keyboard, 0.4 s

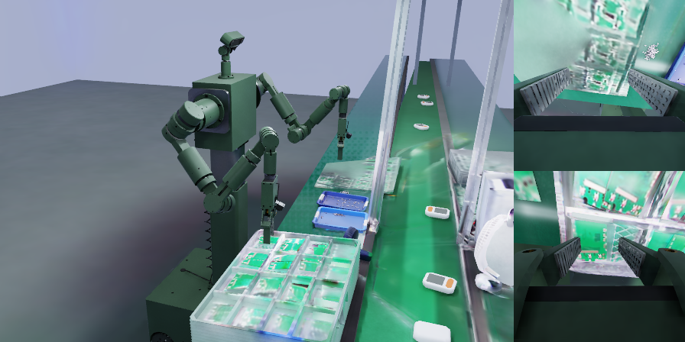R 41 780 1468, -1 100 -5, -20 -5 -98, 60. L 427 766 2307, 0 100 0, -18 0 -98, 85. Base. Head 0 36. Camera 901, 0 34 94, 100 0 0

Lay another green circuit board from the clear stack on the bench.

R> a1 f9 s1 x5 B 0 0 0.1
